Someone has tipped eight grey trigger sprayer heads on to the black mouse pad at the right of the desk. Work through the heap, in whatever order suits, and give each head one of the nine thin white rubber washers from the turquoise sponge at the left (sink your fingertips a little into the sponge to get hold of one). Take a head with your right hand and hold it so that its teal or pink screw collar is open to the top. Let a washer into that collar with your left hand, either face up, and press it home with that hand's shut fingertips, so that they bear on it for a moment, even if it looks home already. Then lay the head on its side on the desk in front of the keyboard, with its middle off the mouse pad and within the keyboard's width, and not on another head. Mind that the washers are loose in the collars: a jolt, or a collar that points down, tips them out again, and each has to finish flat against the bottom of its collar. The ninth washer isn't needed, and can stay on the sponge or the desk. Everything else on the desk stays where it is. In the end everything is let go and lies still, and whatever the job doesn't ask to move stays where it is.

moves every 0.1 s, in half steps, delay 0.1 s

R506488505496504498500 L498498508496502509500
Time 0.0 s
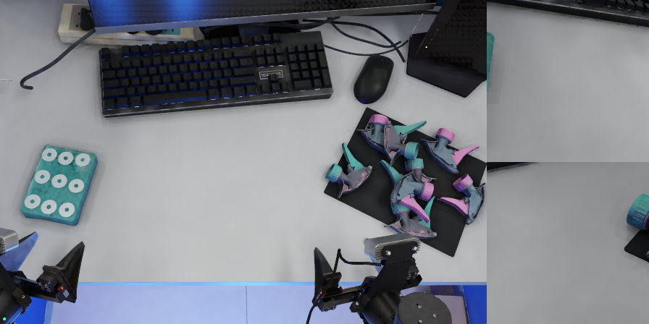C564 R550693312466535587593527525088 L446691313544530585585456471089

R514476512493506496500 L497496514492504516500
R529444526487512491500 L495484531487508534500
R540424536479518487500 L494482544482514549500
R545414543477520484500 L490482551477520558500
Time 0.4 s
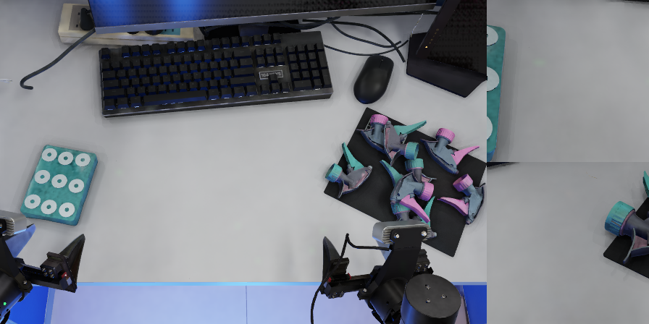C564 R554687315473544586595526517088 L445690317541544580590467472089

R551418541472520484500 L486488549473524563500
R554420540470520485500 L486490546470528563500
R553422538468520484500 L484492546467532562500
R554422536467520486500 L483494543465536556500
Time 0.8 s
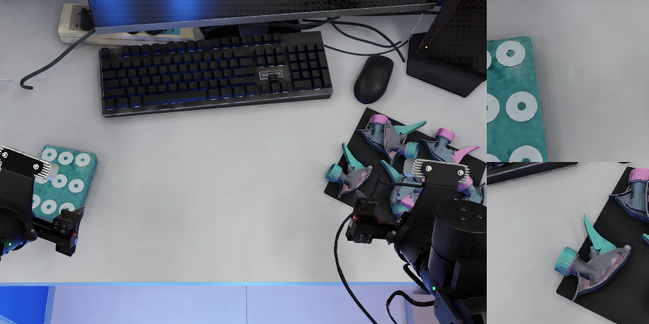C564 R563668324489560579598519500088 L443686328530571564592496461089

R554422534467522486500 L482494540462540553500
R554424531466520487500 L483492538458544548500
R554426530466520487500 L484490537457548545500
R549436523467518490500 L485492530455550540500
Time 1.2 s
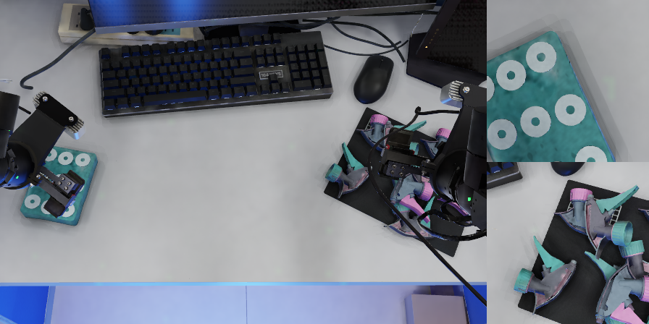C564 R573651334504575566598509484088 L441683339517591538578512438089

R545444518469516491500 L483490525453550535500
R532462507476510495500 L483490521457546528500
R521478499482506495500 L484490514459542524500
R510492494490504497500 L487494503470530516460
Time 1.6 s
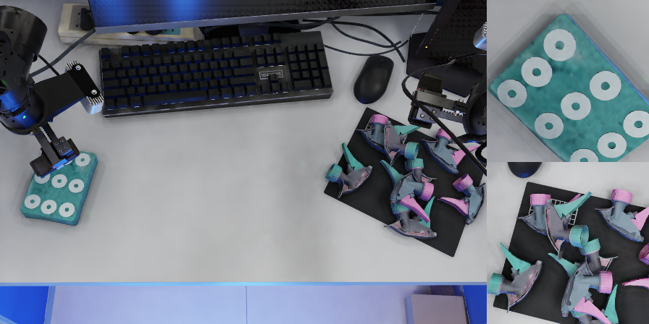C564 R580641339512584553597502474088 L439680349505599511554506416089

R506500492 L488496492477520511460
R505500494 L493494487486510506460
R504500496 L496498487492504503479
R504500496 L496498489495502502492
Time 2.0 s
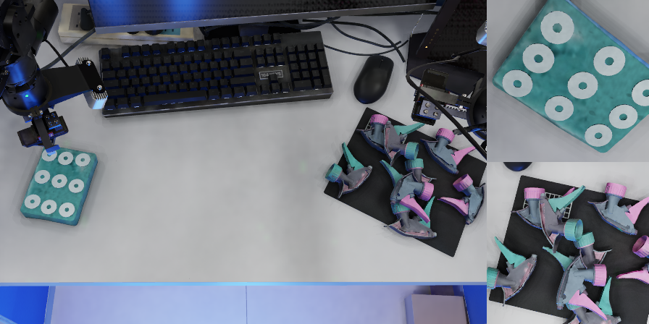C564 R580640339513585551596501474088 L438680351500600500544500410039

R504498496 L498498490
R502500496 L498498490
R501498498 L496498491
L496498494
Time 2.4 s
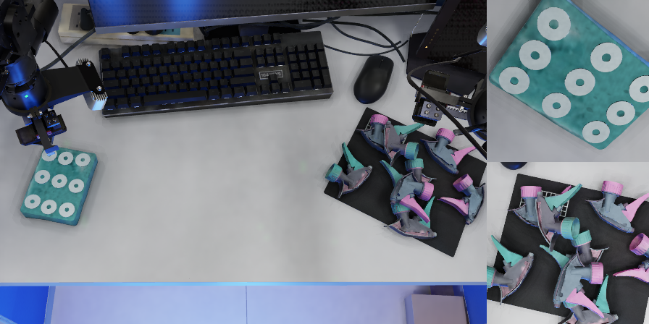C564 R581640339514585550596500473088 L438680350500600499544499410035

L500498496
hold
hold
hold
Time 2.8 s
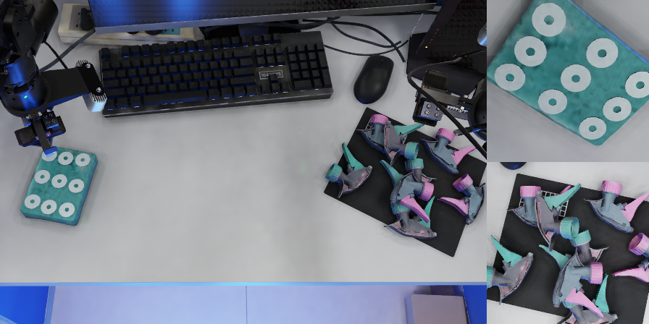C564 R581640339514585550596500473088 L438680349499600498544499410035

R494518504493486496460 L501504498500486500500
R485536508487474494460 L504510496501474498500
R468576520477444488471 L509520491501444498500
R454606528471420486490 L515524492504420500500
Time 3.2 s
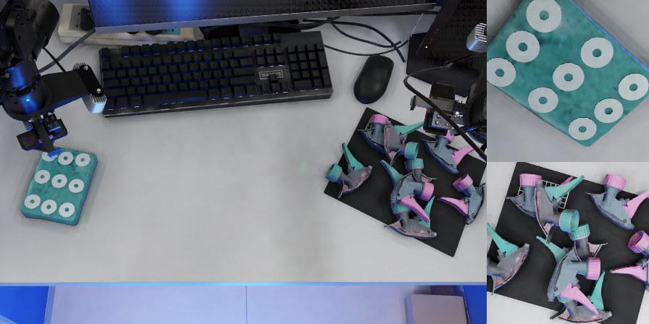C564 R580645339512588546599496484051 L437682348499600496554497416035

R444622535469404486500 L521528490504404500500
R442626536470396489500 L521530490504398500500
R442626536474394494500 L519530489505394498500
R441628533476392499500 L519530489505392498500
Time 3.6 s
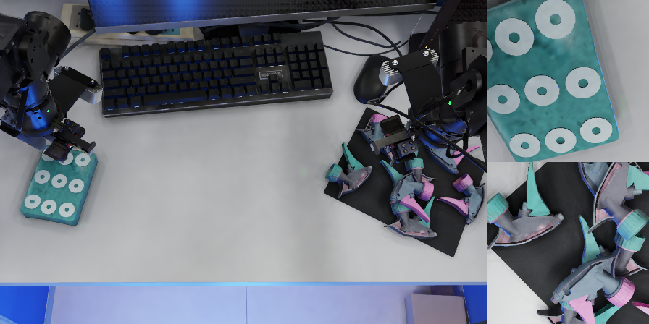C564 R570669344497596527590491543045 L440688345499600496591499459035

R448608528483406503500 L521530490505392498500
R455590522486422506500 L521530490504392497500
R471550512493452505500 L519526494504406497500
R481524506497474505500 L516522495503420499500
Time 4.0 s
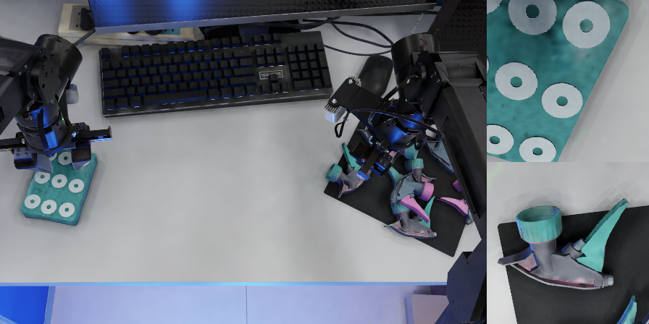C564 R563689349486599509555500583045 L444694342500600497597501523035

R488504501500488504500 L511512496503448499500
R492502498500494504500 L507504499503472499500
R492502498 L504498502503488499500
R492502498 L502498501503494499500
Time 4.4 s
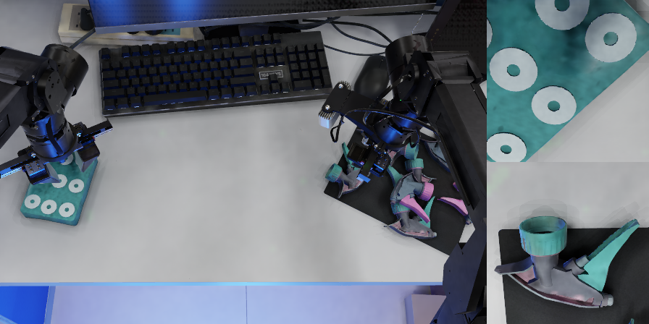C564 R562691350485598508549500587045 L445697341500600498587501550035

R493502496
R494502495
R496500496
hold
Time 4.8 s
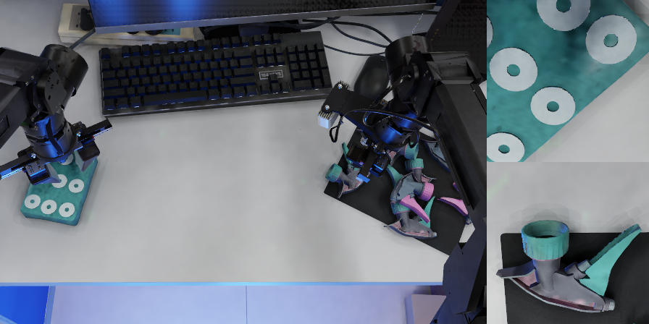C564 R561691350483598508548501588045 L445697341500600499586501551035

hold
hold
hold
R496512500 L500510500
R493524501 L499518502
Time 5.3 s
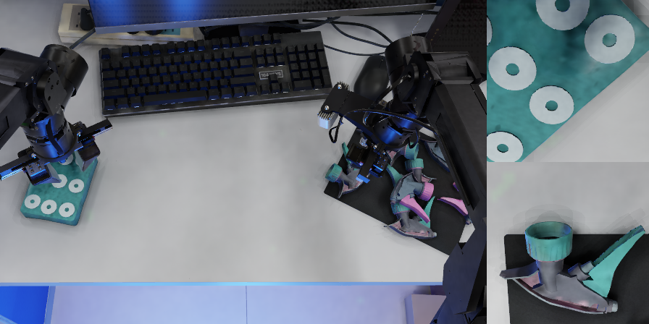C564 R561691349483598508548502588045 L445697341500600499586500551035

R485548508 L497536505
R478568512502500501500 L496552507
R478576513 L495558506
R481574515504502502500 L495554506
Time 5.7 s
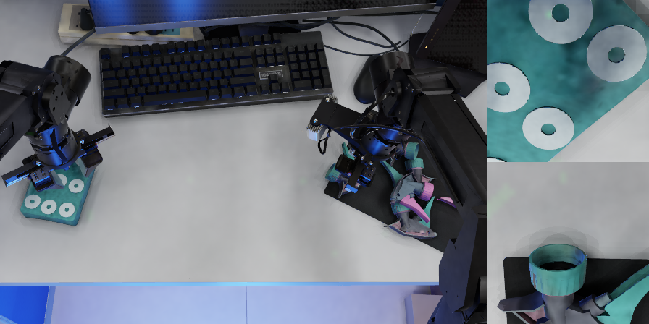C564 R558701349483598506546502589045 L445704341500600499586500552035

R487558516 L496542507
R491548513 L497532505
R493530510 L498520504
R495518506 L499514502
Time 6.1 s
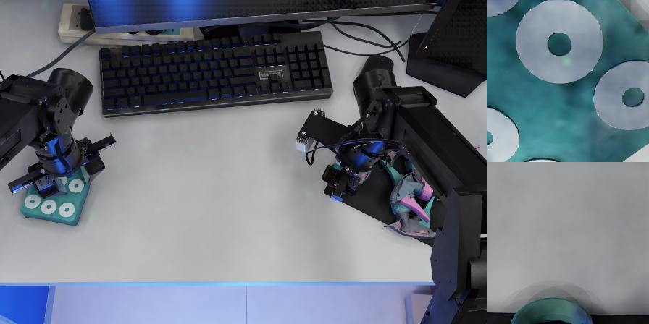C564 R556712350482598508547502588045 L445710342500600500585500552035

R497508505502500501472 L497510501500502500484
R498506504500502500472 L497508501500502500484
R499504502500502500485 L497508501499502502491
R499504502500500500487 L497506501499502502495
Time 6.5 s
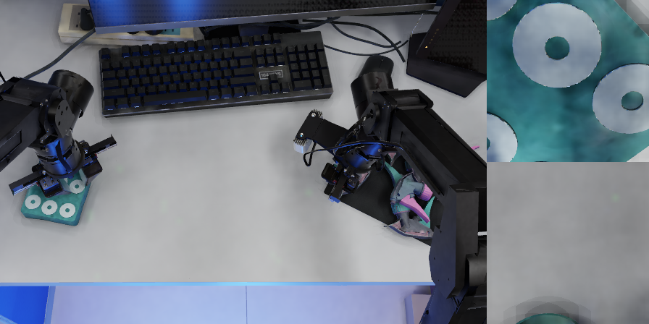C564 R555713351482598508547501588031 L445711342501600500586500552025

R499504502500500500487 L496506500499500502495
R499504502500502500487 L497504501499500502495
R499504502 L497504501499500502505
R499504502
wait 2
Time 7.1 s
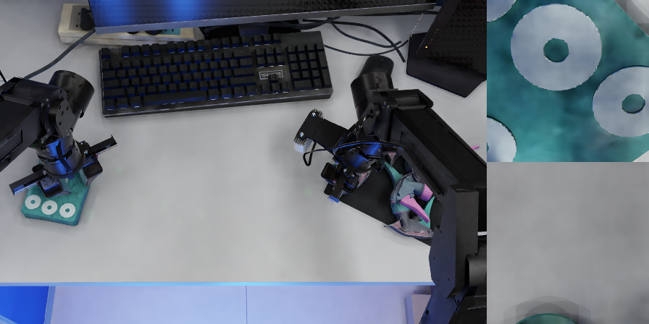C564 R555713351482598509547501588031 L445712342500600500586500551024

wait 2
R502496501 L498496499
R502488501 L498490499
R499462497503500499490 L498470499
R496438494506500496490 L500452500
R472416488523500489490 L512438495501504498500
R452408485540502482490 L521432490499508497500
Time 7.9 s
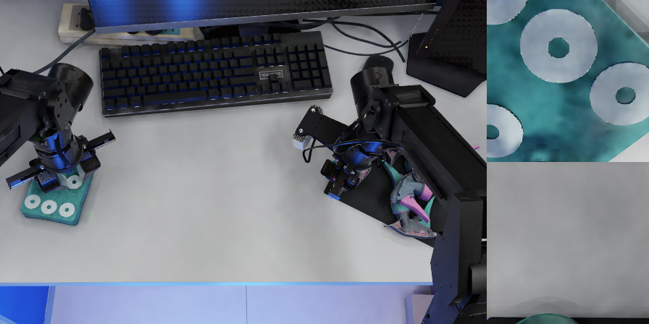C564 R554707351483598512547497588031 L444707343499600500586501551024

R428412482556506483490 L535434484499514497500
R422416485567512487490 L544440480499516497500
R414432488572518498490 L547442479499518497500
R411444491576522509490 L546442480499518497500
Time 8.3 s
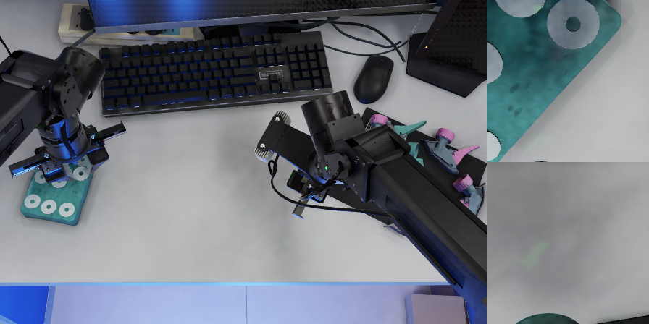C564 R538694345492589545545463581031 L450696341499600500590501544024

R406464491574526522490 L544440480499516497500
R403472493572528534490 L543442477499516497500
R405474493569528546490 L543448477498518499500
R407474493562526554490 L545452478496518498500
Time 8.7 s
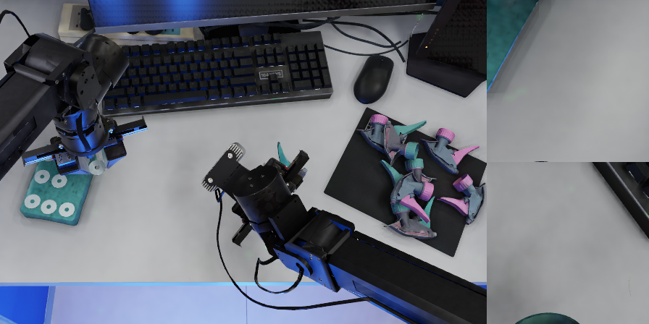C564 R518692340489561578558440555031 L459685339500600501594500534024

R408474492556526562490 L551464474496518498500
R410472488551524568490 L556474472496516498500
R409472485544524578490 L562482471498516499500
R408474483538522584490 L564488472498516499500
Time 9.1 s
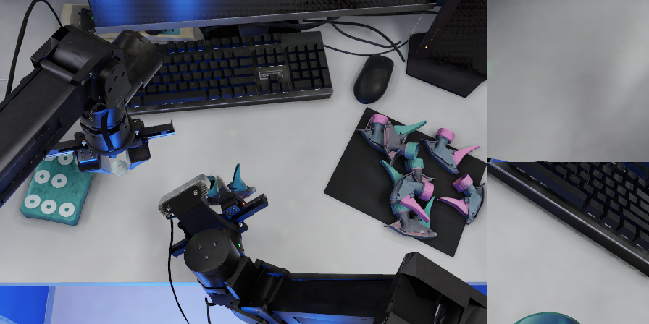C564 R498694336484529594582451529031 L469679336499600501598500522024

R416474485530520582490 L556492477498514499500
R429474485523516579490 L548492480498510499500
R461476494515512555490 L528492485
R486480497509508531490 L515494488499502497500
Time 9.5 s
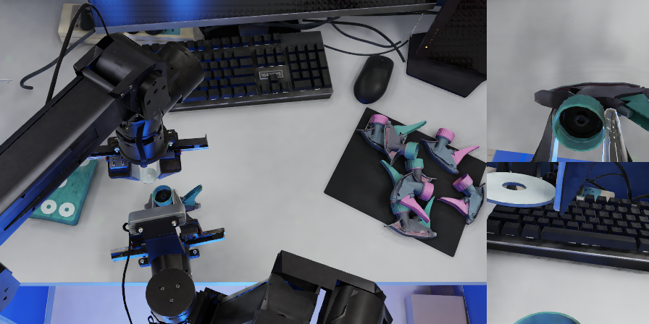C564 R481694332484505599598488517031 L479678332499600501599501512024

R500480504505508516490 L506496492
R501484503503506508490 L505496494
R503486504502504505490 L505494494
R504488502 L505492494
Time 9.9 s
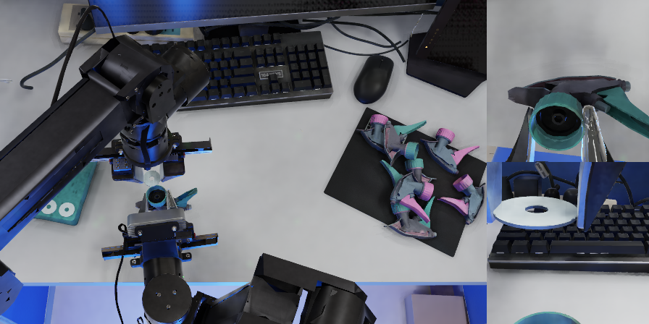C564 R480693332486501599599497514031 L479679332499600500599501512024

R504488502 L505494494
R503488504 L505494494
R503490504 L504494496
R502492501 L502494496
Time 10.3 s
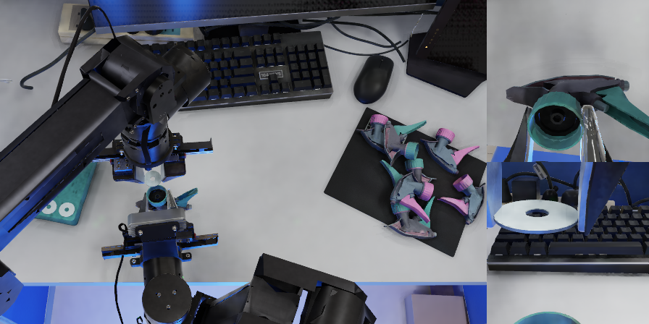C564 R480692332487501599599497513031 L480678331499600500599501512024

R502494501 L502496496
R502496501
hold
hold
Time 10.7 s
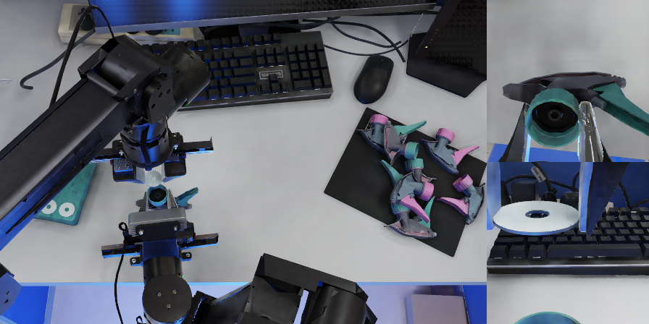C564 R480692332487500599599498513031 L480678331500600500599500512024

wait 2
L500508500
L500516500
L502530501
L504540502
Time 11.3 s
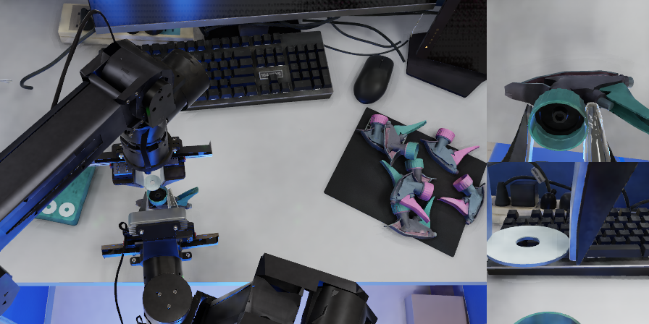C564 R480691332487500599599498513031 L479680330499600499599501512024

L505536503
L507528504
L504514504
L503508504
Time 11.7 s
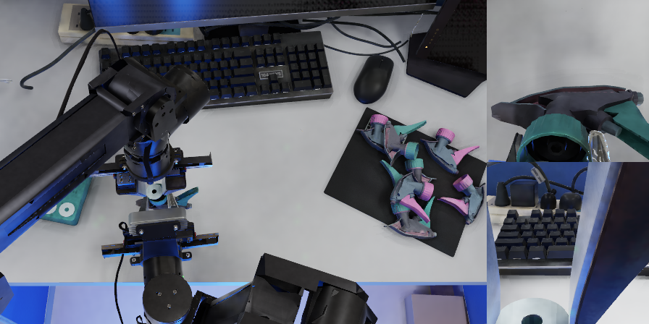C564 R480691332487500599599498513031 L480687330499600499599501512024

hold
hold
hold
hold
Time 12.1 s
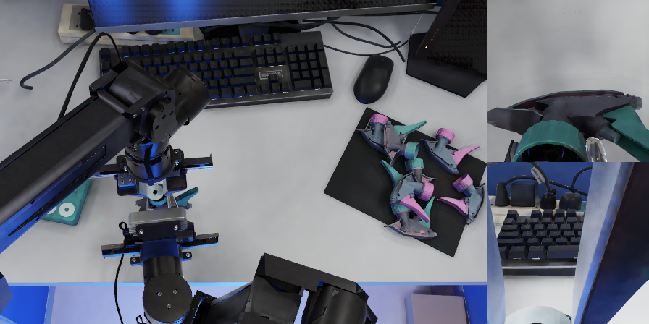C564 R480691332487500599599498513031 L480688330499600499599501512024

L501498503500500500514
L499498502500500500506
L500500500
hold
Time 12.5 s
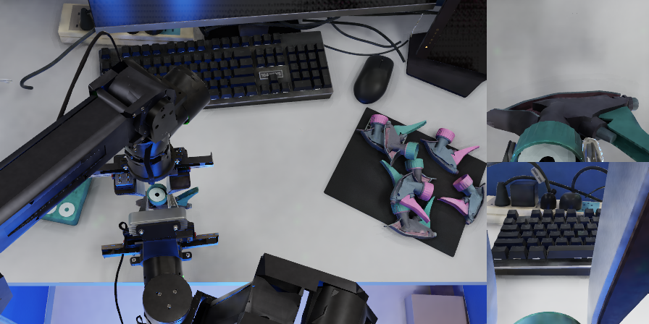C564 R480691332487500599599498513031 L480687330500600500599500512032

hold
hold
hold
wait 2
L500500500500500500479
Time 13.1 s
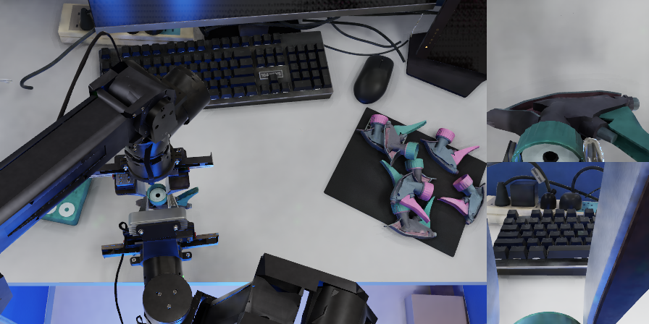C564 R480691332487500599599498513031 L480687330500600500599500512031

L500500500500500500479
L500500500500500500490
L500502500
L500510500
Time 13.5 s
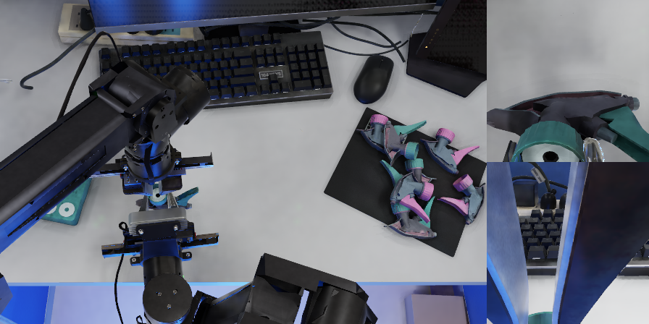C564 R480691332487500599599498513031 L480687330500600500599500512010

L500516500
L501518503500500500490
L503518504501500498490
L501516503
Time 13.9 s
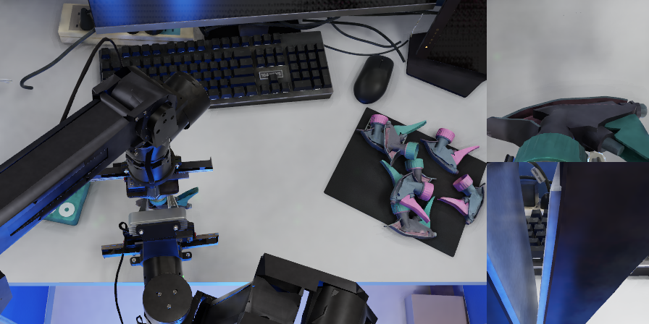C564 R480691332487500599599498513031 L480690330499600499599501512001

L501514503
R497494501 L500508504
R497494501 L500506504
R497494501 L498504504
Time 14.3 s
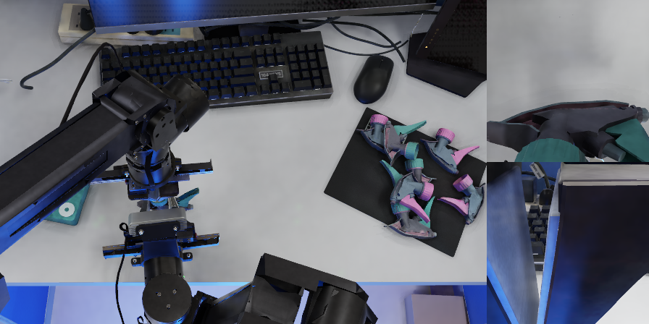C564 R480692332488501599599497512031 L480692330500600499599500512000

R497494501 L498500504
R498494499 L499482502
L499468502
L497450501
R500510500498500495490 L496438498
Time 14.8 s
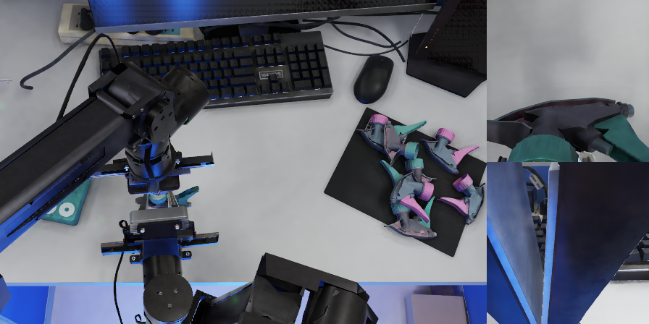C564 R480690332488499599599501512031 L481685331502600501599498512000

R500510500498500495490 L494452495
R501508498 L495474493
R500506500 L496492496
R500504500
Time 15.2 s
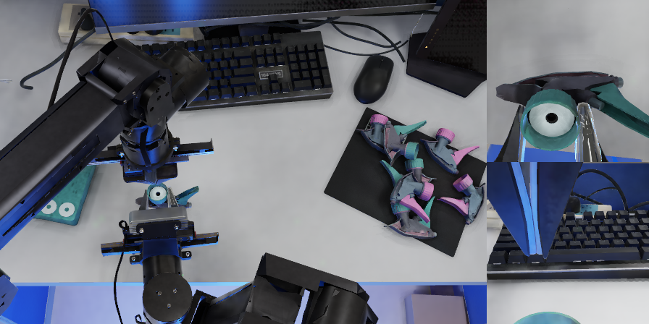C564 R480691332488500599599499512031 L480678331501600501599499512000

R500504500
hold
hold
hold
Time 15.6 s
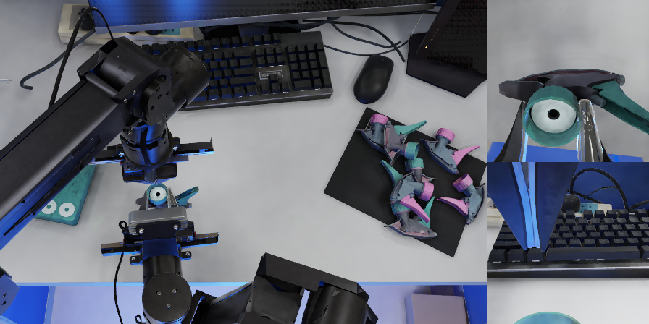C564 R480691332488500599599499512031 L480678330501600500599499512000

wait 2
R511502501497498496490 L486508511499494502534
R522502505494498495490 L471514521499486502534
R545502514487498491490 L439526545500470500524
R563502521479496487490 L417536563502458501506
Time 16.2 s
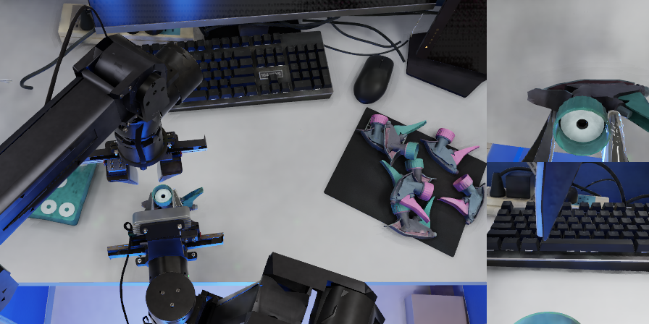C564 R483692332487504599599495514031 L476680332499600498598501518031

R583508526469496486490 L404542575503450499500
R593514524461498485490 L401546576504448497500
R597520524453500487490 L411556570503450499500
R598526523447502489490 L420562565503454499500
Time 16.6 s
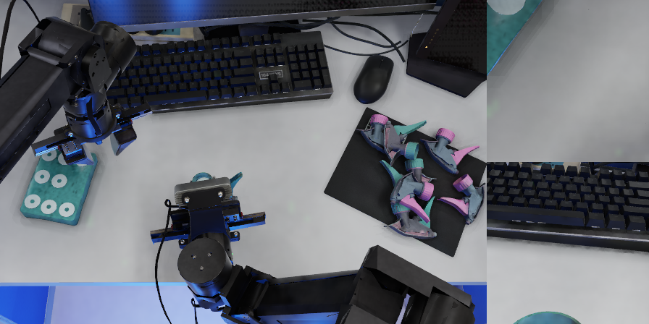C564 R500692338487525596598489516031 L457689346499600499588502548034

R598530518440508494490 L446546545501466498500
R599532516437512497490 L467530530502478496500
R597534515433516504490 L488512514502490496500
R595538512431520508490 L500504504
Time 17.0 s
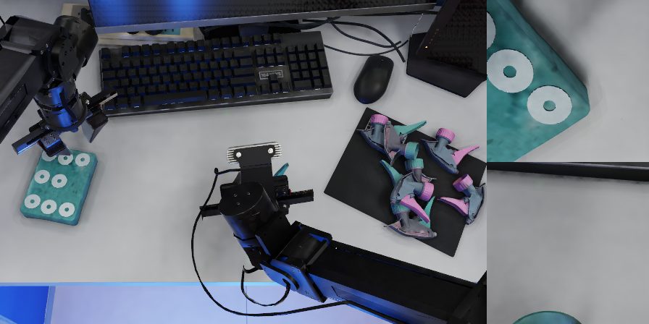C564 R519696343494559581599492514031 L447697354499600499577501564034

R578542506434520507490 L502502501
R559548498434516507490
R534556490440510503490
R517554488445506502490
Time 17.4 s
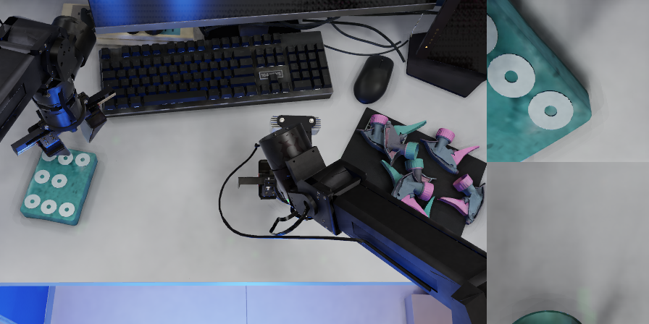C564 R533704346499587550600500503031 L447697354499600499576501565034

R506546487455502500490
R504536488463500502490
R504524491475500501490
R504516493482500500490
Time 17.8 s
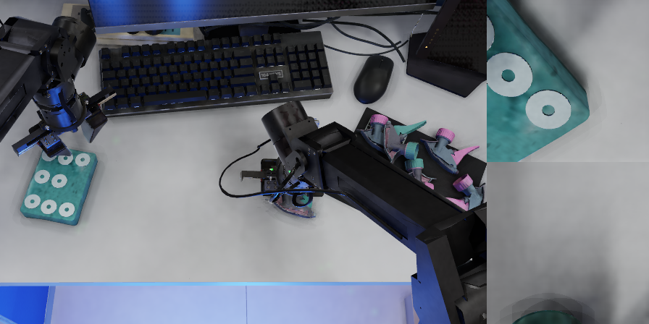C564 R534712345499597525600501500031 L447698354500600499576501565034

R503508495489500499514
R502504496494498499514
R502502496496500498510
R504498497
